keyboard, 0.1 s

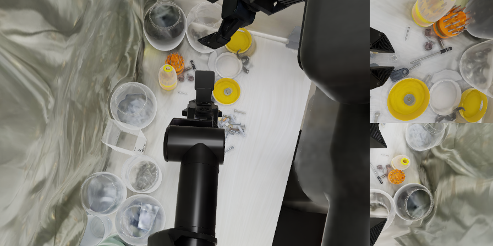R 41 781 416, -55 83 12, 16 -3 99, 103. L 48 1008 274, 2 88 48, 100 0 -4, 23. Camera 1049, 0 98 21, 100 0 0

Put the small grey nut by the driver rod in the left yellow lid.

L> x1
